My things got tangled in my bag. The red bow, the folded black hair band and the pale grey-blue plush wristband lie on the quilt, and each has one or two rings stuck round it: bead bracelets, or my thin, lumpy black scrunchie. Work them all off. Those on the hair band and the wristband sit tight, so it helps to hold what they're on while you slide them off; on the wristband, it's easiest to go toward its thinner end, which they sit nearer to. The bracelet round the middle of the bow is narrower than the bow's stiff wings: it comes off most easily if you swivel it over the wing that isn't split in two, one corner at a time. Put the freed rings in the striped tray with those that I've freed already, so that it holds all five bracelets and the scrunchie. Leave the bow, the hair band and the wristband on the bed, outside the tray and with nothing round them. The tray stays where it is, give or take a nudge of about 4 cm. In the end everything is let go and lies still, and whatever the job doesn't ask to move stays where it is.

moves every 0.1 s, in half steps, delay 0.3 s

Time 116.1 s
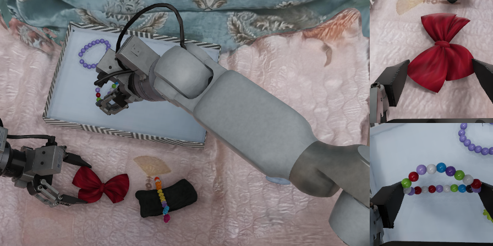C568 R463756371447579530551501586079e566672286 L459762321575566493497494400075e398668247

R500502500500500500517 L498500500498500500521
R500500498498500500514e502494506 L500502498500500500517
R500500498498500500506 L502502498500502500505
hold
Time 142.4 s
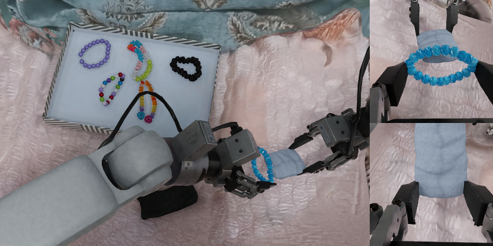C568 R555750328428565475467499594048e625644279 L544740323575564516529489405073e416675260

R504510506503500482490e513492491 L450504548499502518490
R495502508505500484490 L445506558499500518490e501452546
R496500506505500488490 L462502545499500512490e499456538
R500502504505500486490 L463504543499500514490
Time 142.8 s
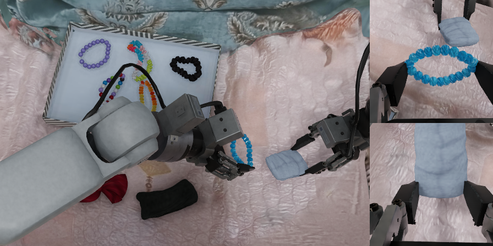C568 R557752328432569476467501594048e626644278 L534737331567572514529492405073e413667266

R502508504505500480490 L458506545497502516490
R498506504505498480490 L451504559499500518490
R496500502503498488490 L460504545499498514490
R500504502503498486490 L463506539497500514490e511454537
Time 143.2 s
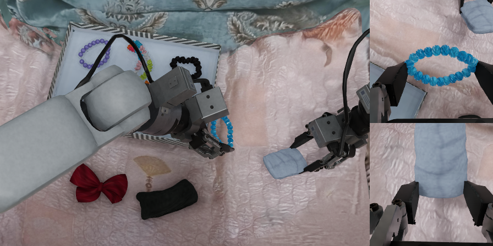C568 R557754329441578479468501595048e627641278 L526738340560579513529493405073e414660274

R504510506505500480490 L456508545497502516490e519446544
R500508506505498480490 L447504564500500520490
R496504502503498488490 L461506543499500514490
R494506504505498486490 L467520536497500514490
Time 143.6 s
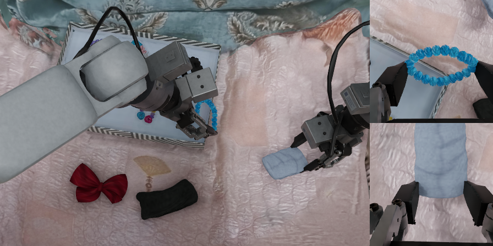C568 R559755331451585481468503595048e628639279 L518739349551585511529494405073e417652281

R502512506506498476490 L459534541496500520490
R494508504505498480490 L463528539499500518490e540468533
R492506503505498482490e489504509 L474544528499500516490e542480527
R500510502505498482490 L479558518499500518490
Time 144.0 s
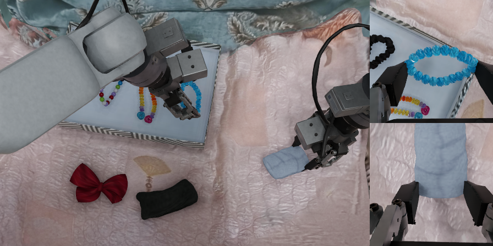C568 R560758332464592484468504595048e627637281 L510742358541591509529497404073e422646287

R490506501503498486490 L487560507499500516490
R492504499503500492490 L488538505499498510490
R494502500 L490532503
R498504500 L494530504500500504490
